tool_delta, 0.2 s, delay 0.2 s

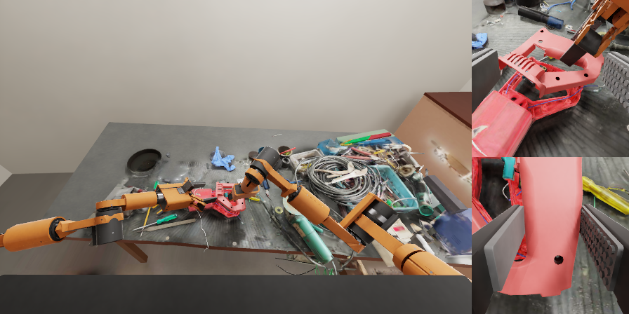R 17 707 431, -10 93 36, 98 2 21, 41. L -97 611 399, 67 56 48, 58 0 -81, 71. Base. Camera 800, 0 73 69, 100 0 0

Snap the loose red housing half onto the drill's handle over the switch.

R511501506502500494481 L500500500500500500501 B500500500
